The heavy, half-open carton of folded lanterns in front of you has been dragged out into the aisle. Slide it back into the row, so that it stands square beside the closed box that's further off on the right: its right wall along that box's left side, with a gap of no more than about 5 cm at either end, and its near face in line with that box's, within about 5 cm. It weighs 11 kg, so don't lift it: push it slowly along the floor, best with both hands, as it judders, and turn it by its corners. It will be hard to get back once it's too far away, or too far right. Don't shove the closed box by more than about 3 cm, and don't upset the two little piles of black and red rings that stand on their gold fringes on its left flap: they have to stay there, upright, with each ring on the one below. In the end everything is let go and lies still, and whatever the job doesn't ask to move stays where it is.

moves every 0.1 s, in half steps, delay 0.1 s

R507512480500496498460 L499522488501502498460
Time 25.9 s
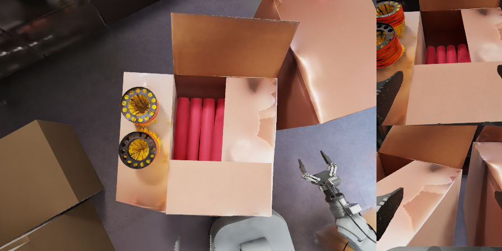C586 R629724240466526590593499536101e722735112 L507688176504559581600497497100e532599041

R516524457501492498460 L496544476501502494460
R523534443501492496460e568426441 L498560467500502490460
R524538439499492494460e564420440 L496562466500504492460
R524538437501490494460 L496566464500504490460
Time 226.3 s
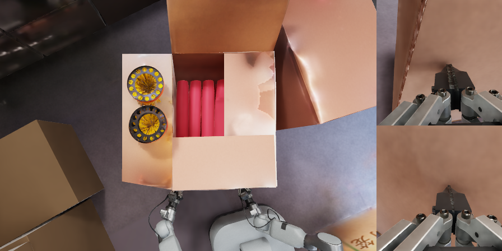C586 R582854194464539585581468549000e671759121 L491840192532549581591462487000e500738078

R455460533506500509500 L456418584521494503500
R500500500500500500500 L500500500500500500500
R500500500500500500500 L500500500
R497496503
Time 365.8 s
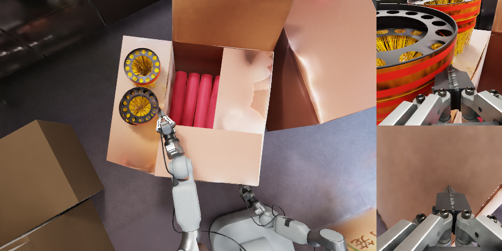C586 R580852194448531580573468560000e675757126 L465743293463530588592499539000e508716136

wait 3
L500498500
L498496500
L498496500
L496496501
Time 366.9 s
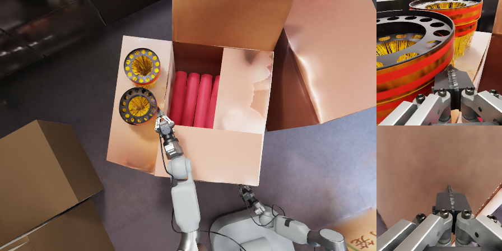C586 R580852194448531580573468560000e675757126 L464741293463530588592499539000e508716136

L496496499
L496498499
L496500501
L498500500
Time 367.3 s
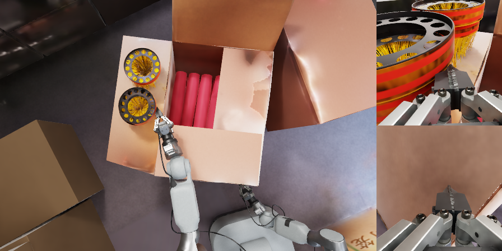C586 R580852194448531580573468560000e675757126 L463741293463530588592499539000e507715135

L496500501
L496500501
L494500499
L496500499
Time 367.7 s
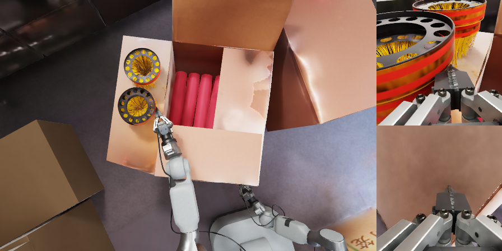C586 R580852194448531580573468560000e675757126 L462741293464530588592499538000e507715136

L496500499
hold
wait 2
L496500501
L494500499
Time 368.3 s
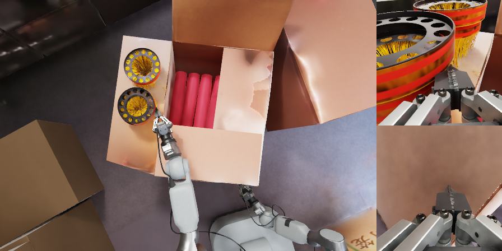C586 R580852194448531580573468560000e675757126 L462740293464530588592499538000e507715136

L494500499
L494500499
L494500499
L493500498
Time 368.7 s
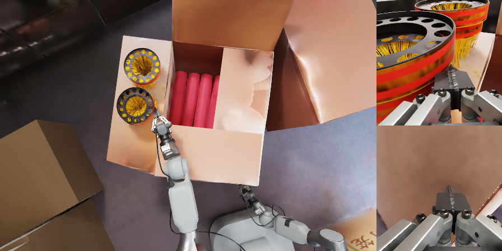C586 R580852194448531580573468560000e675757126 L461740292463530588592499539000e507714136

L493500498
L494502499
L494502499
L494500499
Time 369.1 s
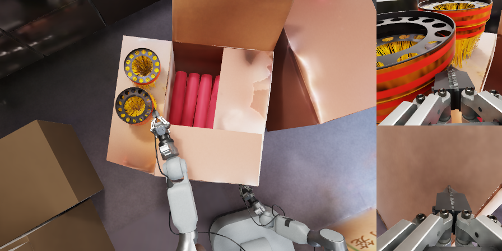C586 R580852194448531580573468560000e675757126 L459740292463530588592499539000e506714136

L494500499
L494502499
L496502499
hold
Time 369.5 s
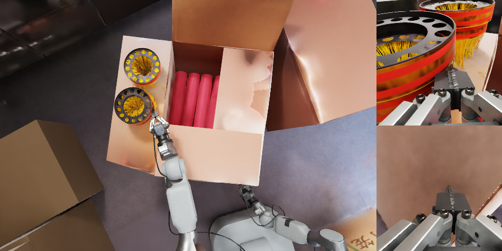C586 R580852194448531580573468560000e675757126 L458740292463530588592499539000e506714136

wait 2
L504500501
L506500501
L511500502
L513502503
L515502503
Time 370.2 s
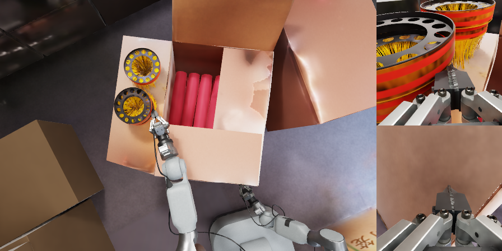C586 R580852194448531580573468560000e675757126 L458740292463530588592499539000e506714136

L517502504
L517502504
L513502503
L511504504
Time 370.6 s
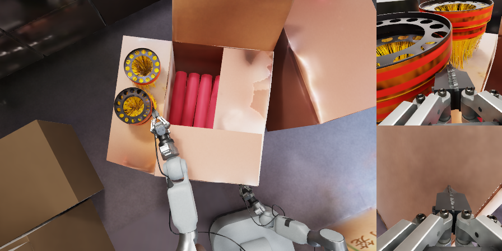C586 R580852194448531580573468560000e675757126 L459740292463529588592499539000e506714136

L511502504
L511502504
L507502502
L504502501
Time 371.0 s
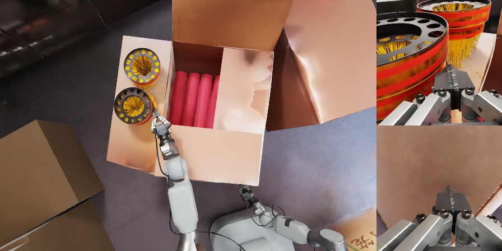C586 R580852194448531580573468560000e675757126 L460740292463530588592499539000e507714136

hold
hold
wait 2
L507498488502500501500
L517496475
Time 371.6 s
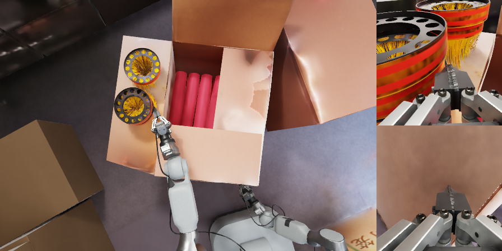C586 R580852194448531580573468560000e675757126 L461740292463529588592499539000e506715135

L525494457504496501500
L531488447507496502500
L538490444509498502500
L533490441509496502500
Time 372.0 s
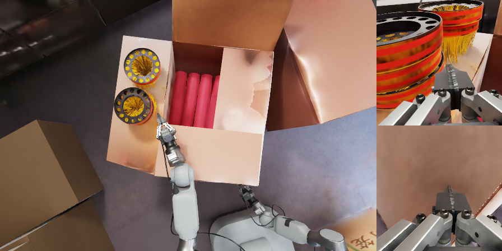C586 R580852194448531580573468560000e675757126 L466739283460526588591499541000e503722125

L526490438507496504500
L522490437507498504500
L511492434507496502500
L506492439507496502500
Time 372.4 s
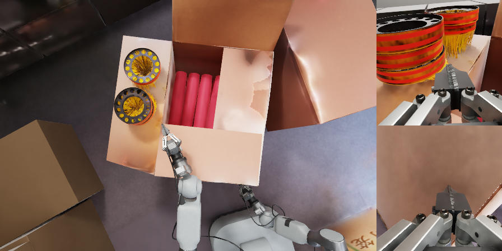C586 R580852194448531580573468560000e675757126 L471738269456520588590500545000e499728112

L505492460e483500463
L500496467504498501500e482496469
L500494467
L502500467502498501500
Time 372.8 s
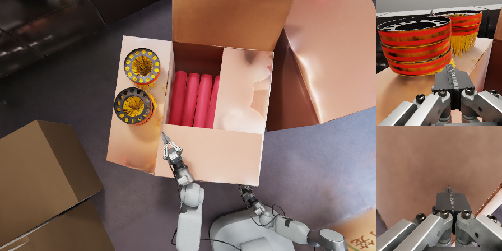C586 R580852194448531580573468560000e675757126 L472737261455517588589499546000e496729104

L500496473
L497496480
L494494483502498501500
L494496485
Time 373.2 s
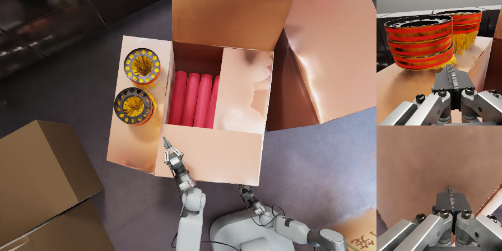C586 R580852194448531580573468560000e675757126 L472737257454516587588499547000e495729100

L496498484
L494496485502498501500
L494494485
L497496488
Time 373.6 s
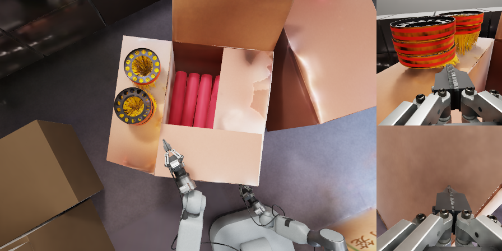C586 R580852194448531580573468560000e675757126 L472737254454515587588499547000e495730098

L494494493
L495496497
L493498498
L494498499
L496498499
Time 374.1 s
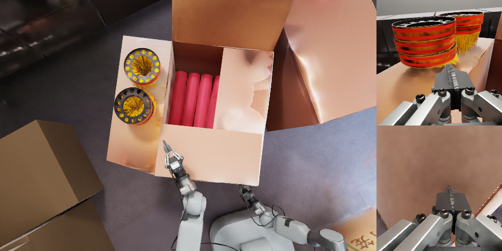C586 R580852194448531580573468560000e675757126 L472737253453515587588499547000e494729096

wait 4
L512494481
L523490460501502496500
L537486448501504494500
L539484441
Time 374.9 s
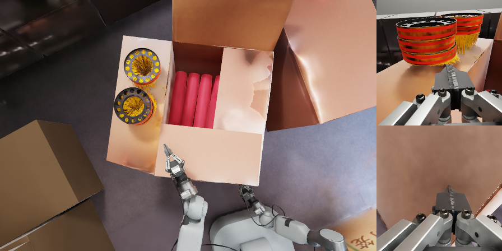C586 R580852194448531580573468560000e675757126 L474735247454516587588497547000e492729091

L544482442499504496500
L543486440499506494500
L541484439499504494500
L539488441
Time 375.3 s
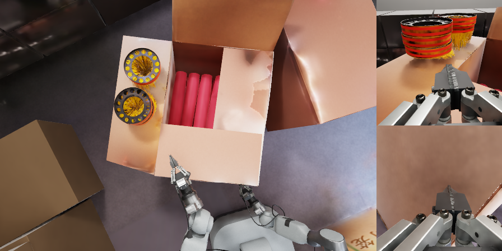C586 R580852194448531580573468560000e675757126 L481732234455518588589494546000e489726080

L541490439499504496500
L538492435499504494500e477462448
L537490438499504494500e476458450
L537494438499506496500
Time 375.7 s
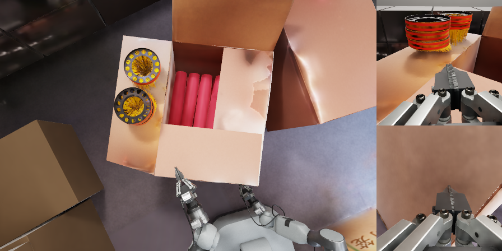C586 R580852194448531580573468560000e675757126 L488730222458520588589491545000e485720070

L536498434499504496500
L532500435499504496500
L534502434499504494500
L531506431497504495500
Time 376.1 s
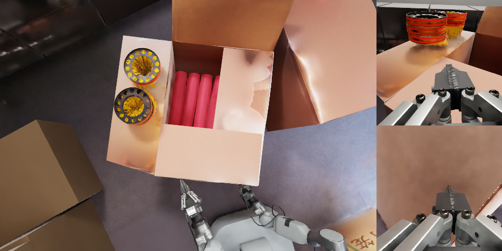C586 R580852194448531580573468560000e675757126 L493730208460522589589488543000e482710060

L534508434499504494500
L531524441499504496500
L532542445497504495500
L527548448495504495500
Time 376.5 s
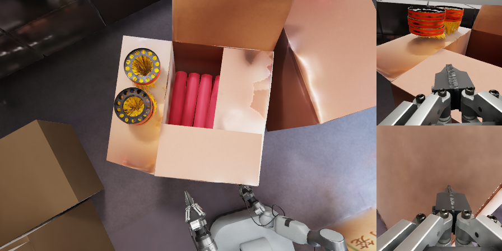C586 R580852194448531580573468560000e675757126 L499733196462523590590485541000e479700054

L525558459497504495500
L523568468497504495500
L518574471497502495500
L515574478497502495500
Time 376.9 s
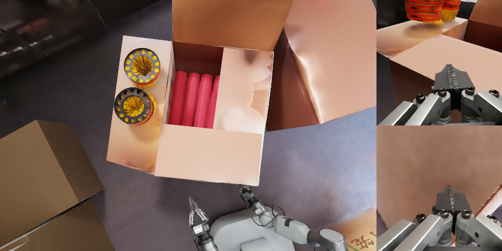C586 R580852194448531580573468560000e675757126 L503744190465525590590482539000e480698051

L514580482497502495500e511530495
L511576485497502495500e512530497
L510576489497502495500
L509576494499502494500
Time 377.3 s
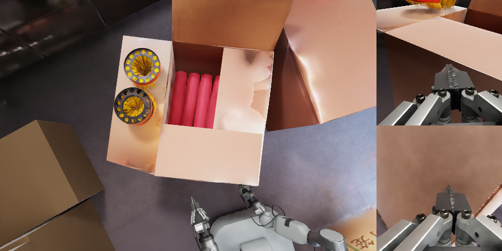C586 R580852194448531580573468560000e675757126 L505757187468527591590480538000e482703049

L509578494497502495500
L505578495497502495500
L506576499
L504574499499500496500
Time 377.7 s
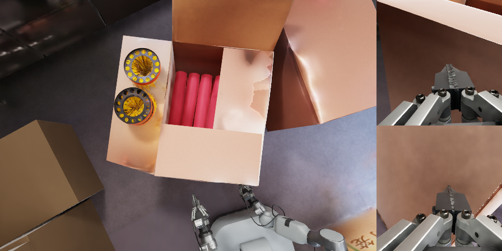C586 R580852194448531580573468560000e675757126 L507773186471529591590476537000e487712048

L506574501499502494500
L505576503497502495500
L505576503497502495500
L507574504
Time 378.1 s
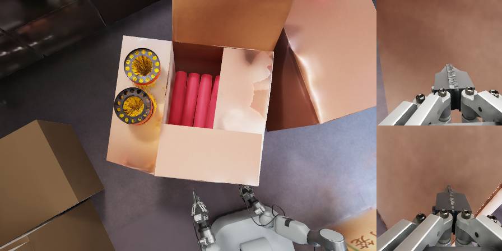C586 R580852194448531580573468560000e675757126 L508786187473531591590473536000e491720048

L505576503499502496500e536546497
L507574502499502494500e536544497
L499574502497500495500
L501574506497502495500
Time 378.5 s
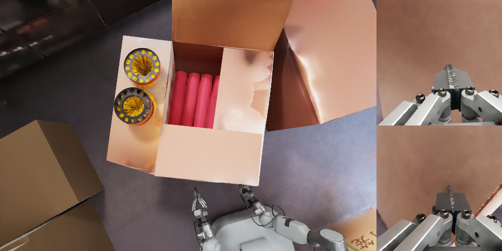C586 R580852194448531580573468560000e675757126 L510800188476533591589470534000e498728049

L506572507
L506574507499502496500e541544509
L508576508499502494500e545546510
L499574506497500495500
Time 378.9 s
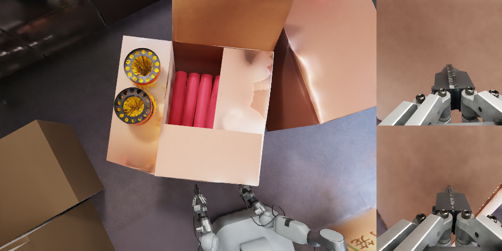C586 R580852194448531580573468560000e675757126 L511817190479534592589467532000e505737052

L503572512497502495500
L506572515
L506572515499502496500e546542528
L507570519499502494500e547540532
